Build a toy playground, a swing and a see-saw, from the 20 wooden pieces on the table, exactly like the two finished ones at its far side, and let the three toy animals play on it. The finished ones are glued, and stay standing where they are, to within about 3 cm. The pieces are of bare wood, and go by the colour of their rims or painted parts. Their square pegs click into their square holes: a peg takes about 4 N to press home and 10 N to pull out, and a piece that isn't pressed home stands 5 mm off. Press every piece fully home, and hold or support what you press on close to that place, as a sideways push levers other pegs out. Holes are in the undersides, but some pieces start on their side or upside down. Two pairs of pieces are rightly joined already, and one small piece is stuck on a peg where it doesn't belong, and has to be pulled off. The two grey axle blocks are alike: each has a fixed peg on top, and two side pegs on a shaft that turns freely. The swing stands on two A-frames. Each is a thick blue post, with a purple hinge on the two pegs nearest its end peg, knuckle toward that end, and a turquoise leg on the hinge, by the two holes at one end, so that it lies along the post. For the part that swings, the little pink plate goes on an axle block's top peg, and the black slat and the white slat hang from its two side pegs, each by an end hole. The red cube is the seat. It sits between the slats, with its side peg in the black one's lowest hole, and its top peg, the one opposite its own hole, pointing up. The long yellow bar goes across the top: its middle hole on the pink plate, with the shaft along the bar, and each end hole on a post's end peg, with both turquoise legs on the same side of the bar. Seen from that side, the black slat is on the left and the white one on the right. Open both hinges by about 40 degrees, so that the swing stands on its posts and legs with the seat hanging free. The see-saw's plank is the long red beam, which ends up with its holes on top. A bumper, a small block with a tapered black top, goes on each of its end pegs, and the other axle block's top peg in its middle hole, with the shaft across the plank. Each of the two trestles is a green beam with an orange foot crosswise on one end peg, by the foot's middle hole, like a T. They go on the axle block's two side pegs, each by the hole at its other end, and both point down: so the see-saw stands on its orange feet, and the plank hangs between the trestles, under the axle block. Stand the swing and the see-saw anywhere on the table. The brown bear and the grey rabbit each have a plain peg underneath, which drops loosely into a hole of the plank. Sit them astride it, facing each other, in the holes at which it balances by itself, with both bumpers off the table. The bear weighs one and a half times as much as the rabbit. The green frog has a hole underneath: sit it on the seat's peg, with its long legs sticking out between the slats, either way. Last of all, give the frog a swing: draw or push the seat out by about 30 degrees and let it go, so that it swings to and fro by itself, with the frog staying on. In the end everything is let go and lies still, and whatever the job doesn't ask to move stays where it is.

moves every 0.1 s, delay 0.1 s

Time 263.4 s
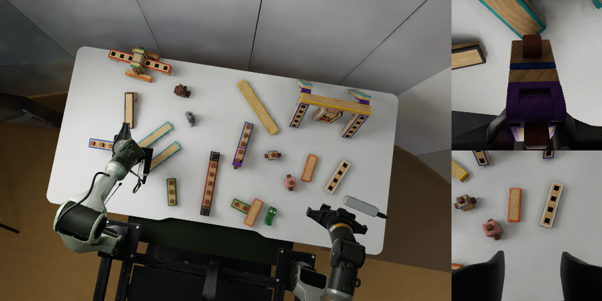C584 R577767238512589544595502469046 L408804284456588515489511401031

L482508469495494503490
L481510466494494504490
L483509469494494503490
L487510477496496503490
L490511482497497502490
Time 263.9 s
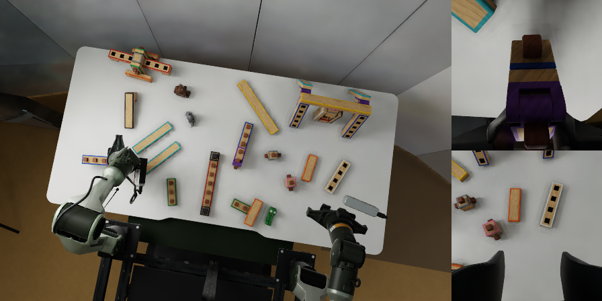C584 R577767238512589544595502469046 L403808274452588506495504400031

L492512486498498502490
L494512489498499501490
L496511491498499501490
L496510491
L496510491498499500490
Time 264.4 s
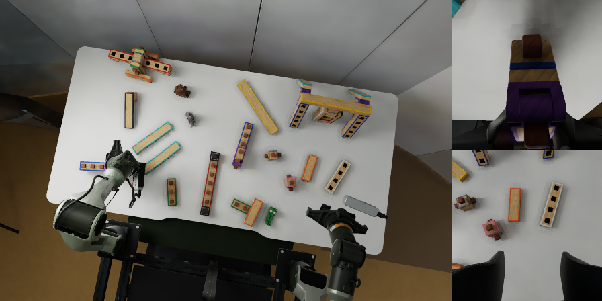C584 R577767238512589544595502469046 L400812270450586502498501400031

L496509491
L497509491498499501490
L498506493
L498504494
L498503495
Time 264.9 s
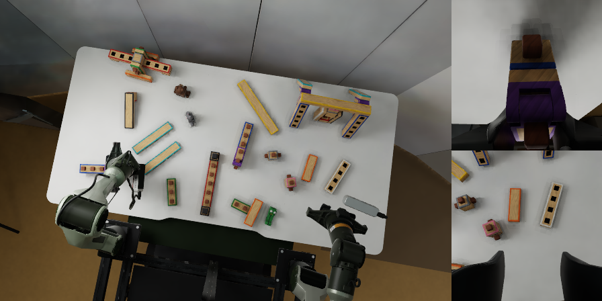C584 R577767238512589544595502469046 L399814268449586500499500400031

L498502495
L499502495
L499502495
L499502496
L500502498
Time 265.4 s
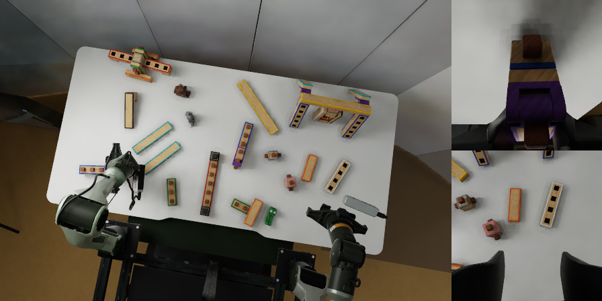C584 R577767238512589544595502469046 L399814267449586500499499400031

hold
hold
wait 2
L500503500
L500506501
L501508501
